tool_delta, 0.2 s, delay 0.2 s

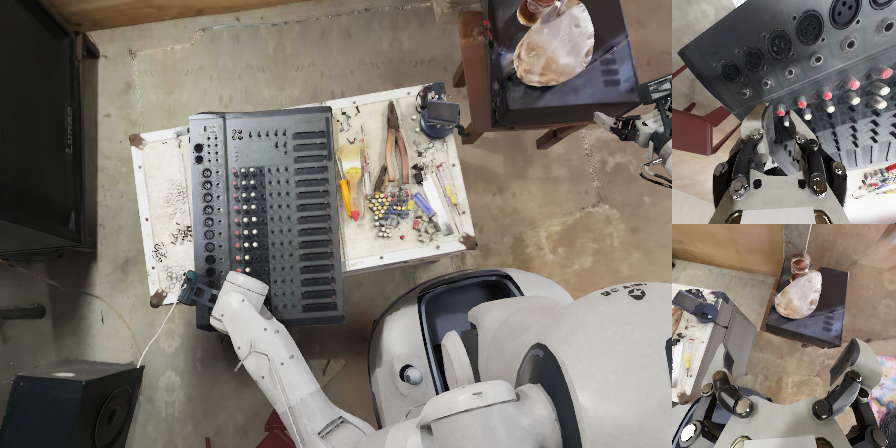R 564 1038 372, -27 57 78, 94 -2 34, 126. L -206 1225 -4, -16 99 6, 34 0 94, 17. Camera 1275, 0 99 13, 100 0 0

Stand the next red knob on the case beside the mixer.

L500499501500500500483
